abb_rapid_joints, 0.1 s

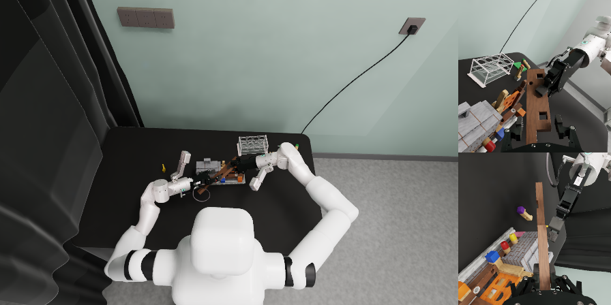R joints 79 44 -89 -78 0 -50 30, 468 -28 214, 0 88 -48, 23 47 85, 14. L joints -7 33 15 -115 -57 44 -18, 431 41 215, 49 -84 -26, -69 -55 48, 50. Camera -137 -11 1309, 53 0 -85, 3 -100 3
T_ROB_R: MoveAbsJ [79.0,44.0,-88.6,-77.7,-0.1,-49.8,29.6], vmax, fine, tool0;
T_ROB_R: g_MoveTo 14.0;
T_ROB_L: MoveAbsJ [-6.7,33.4,14.9,-115.2,-56.9,43.9,-17.8], vmax, fine, tool0;
T_ROB_L: g_MoveTo 49.8;

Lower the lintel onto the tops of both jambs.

T_ROB_R: g_MoveTo 0.0;
T_ROB_L: MoveAbsJ [-5.6,34.4,13.6,-116.0,-57.6,44.2,-18.2], vmax, fine, tool0;
T_ROB_L: g_MoveTo 51.2;
